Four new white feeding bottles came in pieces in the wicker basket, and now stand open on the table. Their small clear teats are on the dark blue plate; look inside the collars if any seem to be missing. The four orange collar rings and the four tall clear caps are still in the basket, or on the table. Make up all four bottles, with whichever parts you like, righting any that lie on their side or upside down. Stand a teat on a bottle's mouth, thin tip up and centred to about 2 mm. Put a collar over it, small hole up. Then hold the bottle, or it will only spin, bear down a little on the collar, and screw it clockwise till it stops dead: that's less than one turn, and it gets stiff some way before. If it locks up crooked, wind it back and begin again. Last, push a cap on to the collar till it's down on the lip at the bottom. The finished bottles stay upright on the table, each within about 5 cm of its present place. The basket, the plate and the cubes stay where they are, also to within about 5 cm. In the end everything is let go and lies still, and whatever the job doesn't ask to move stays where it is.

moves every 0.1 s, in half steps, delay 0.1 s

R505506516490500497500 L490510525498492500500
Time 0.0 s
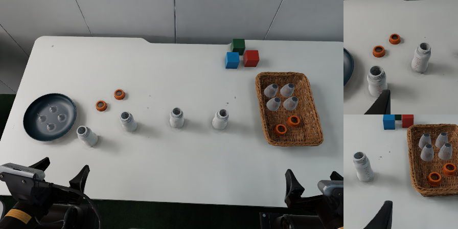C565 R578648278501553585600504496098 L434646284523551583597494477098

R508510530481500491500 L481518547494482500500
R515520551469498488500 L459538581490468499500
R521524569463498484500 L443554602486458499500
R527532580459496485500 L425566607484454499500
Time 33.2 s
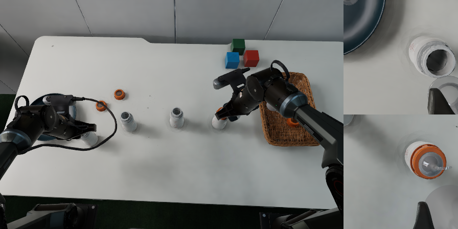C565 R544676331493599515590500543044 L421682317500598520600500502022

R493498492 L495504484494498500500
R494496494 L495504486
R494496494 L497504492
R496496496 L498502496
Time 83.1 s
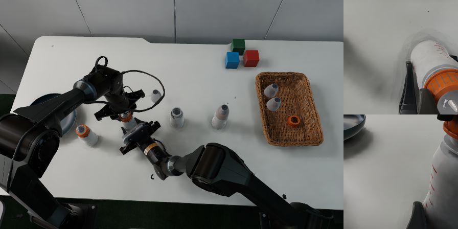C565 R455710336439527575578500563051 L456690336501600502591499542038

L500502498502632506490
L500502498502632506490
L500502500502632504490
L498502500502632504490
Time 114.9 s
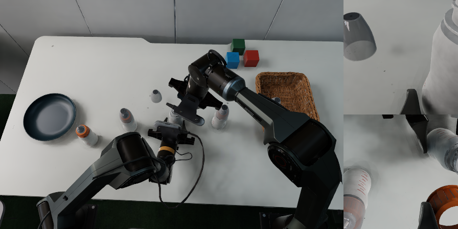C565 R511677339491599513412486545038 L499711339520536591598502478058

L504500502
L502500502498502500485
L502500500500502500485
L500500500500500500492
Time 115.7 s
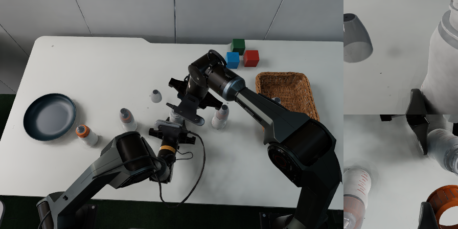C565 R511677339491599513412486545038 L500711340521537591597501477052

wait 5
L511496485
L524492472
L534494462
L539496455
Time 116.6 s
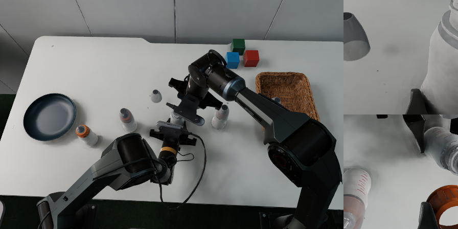C565 R511677339491599513412486545038 L501711338521537591597502477051

L536498462
L530502468
L517504479
L509504489
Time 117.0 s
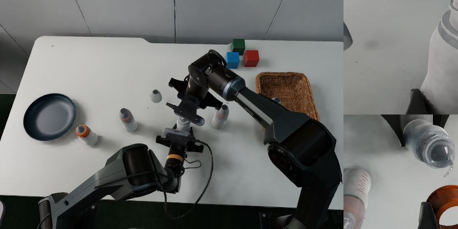C565 R511677339491599513412486545038 L507710332522537591597501476051

L504502496
L504502498
L504502498
L504502498
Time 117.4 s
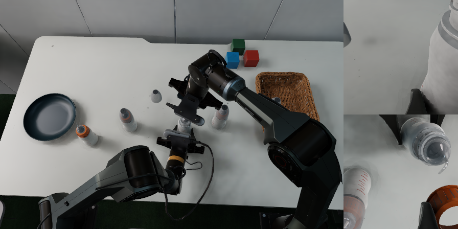C565 R511677339491599513412486545038 L507711331521537591597502477051

L502500498
hold
hold
hold
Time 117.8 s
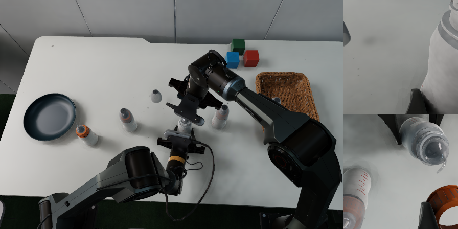C565 R511677339491599513412486545038 L507711331521537591597502477051

R491502479498494498500
R483504453496490498500
R478522445492488495500
R480542447487488491500
R492554470487492489500
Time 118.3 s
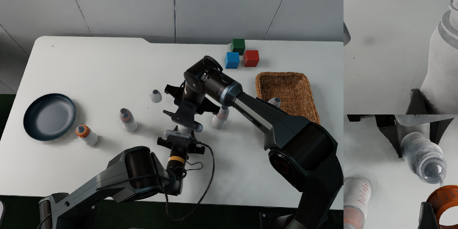C565 R508678332492599510409488540038 L507711331521537591597502477051

R501562486487498489500
R506548494489500491500
R506530496494500494500
R504516498
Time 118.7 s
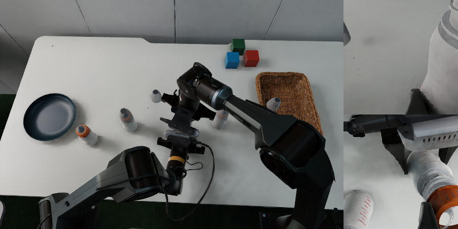C565 R507684331495600505408494539038 L507711331521537591597502477051

R504512500
R504512500
R504510500
R504510500
R504506500
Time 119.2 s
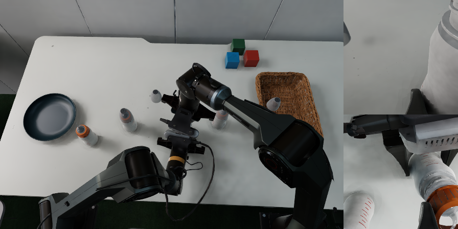C565 R507685330496600505408495539038 L507711331521537591597502477051

R502504500
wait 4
R502508500
R502516500500502500500
R500522500
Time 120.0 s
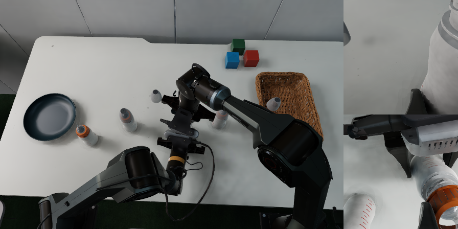C565 R508686330497600504408496539038 L507711331521537591597502477051

R496522502
R494524504498500500500
R494526504496500496500
R496520504
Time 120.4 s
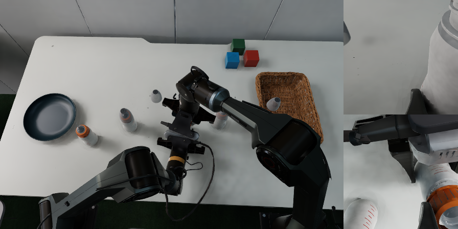C565 R508688329498600502408497539038 L507711331521537591597501477051

R496520504
R496520502
R496520502
R496520502
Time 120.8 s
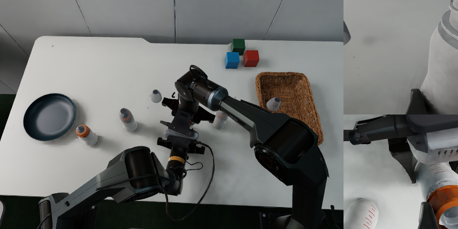C565 R508688329499600501408498539038 L507711331521537591597501477051

R496520502
R496520502
R496520502
R498504502502502502500
R500486502504502506500
R498490504504502506500
R497492508
R495492510
R495492508
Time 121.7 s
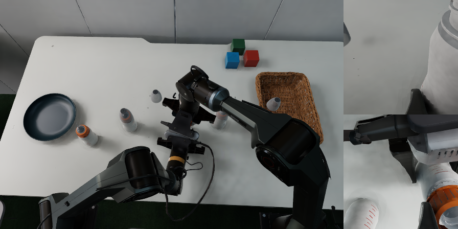C565 R508688329498600502408498539038 L507711331521537591597503477051

R495500510
R495506510
R495516508500500500500
R492522507496500498500
R494520506
R496520504
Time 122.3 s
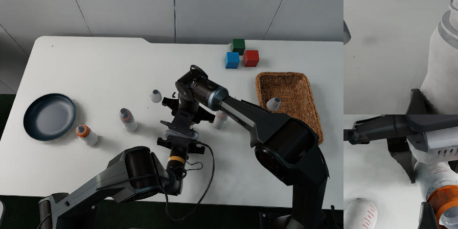C565 R508688330498600501408498539038 L507711331521537591597501477051

R496520504
R496520504
R496520504
R496520504
R496520504
R496520504
R496510504504500502500
R494498502506500504500
R492500505506500504500
R491504509
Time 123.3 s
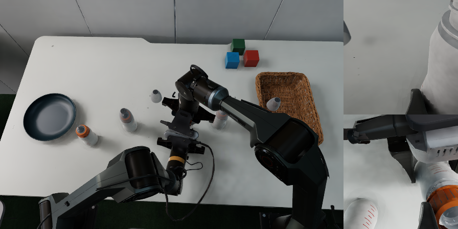C565 R508688330498600502408498539038 L507711331521537591597502477051

R487502511
R485502513
R485502513
R489500509
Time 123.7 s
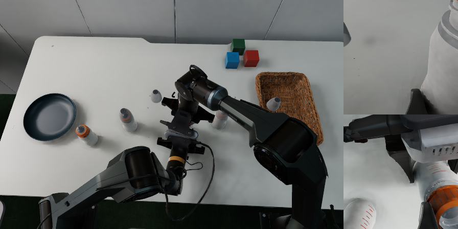C565 R507689330498600502408498539038 L507711331521537591597503477051

R494500506500500500500
R500502504498500498500
R502508502
R502512500
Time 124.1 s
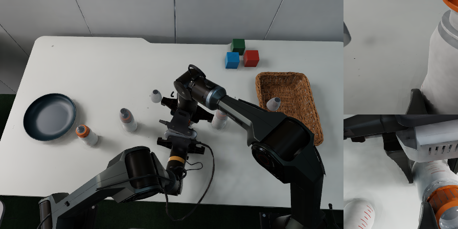C565 R507690330498600501408498539038 L507711331521537591597503477051

R502512500
R500512500
R502512498
R502512498
R502512498
R502512498
R502510498
R502510498
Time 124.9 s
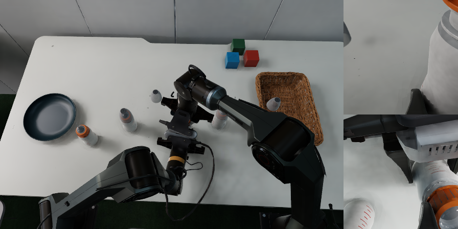C565 R507690330498600502408498539038 L507711331521537591597503477051

R502512498498548500490
R502512498496594502490
R502512498494630502490
R500510498494642504490
R500508500496644504490
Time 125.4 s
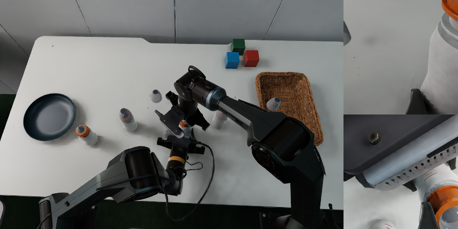C565 R507691330498600501436498577038 L507711331521537591597502477051

R500508500496644504490
R502508500496646504490
R502508498494646504490
R502508498494646504490
